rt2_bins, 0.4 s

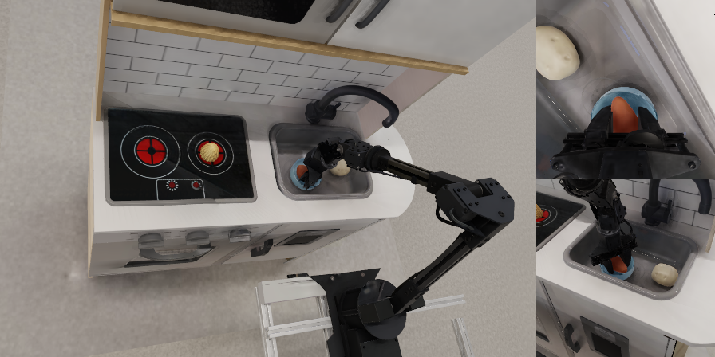R 300 40 -31, 7 -4 -100, -82 56 -8, 30. Camera 2 501 700, 33 -42 -84, -16 -91 39

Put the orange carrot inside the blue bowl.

0 130 131 131 129 125 131 62
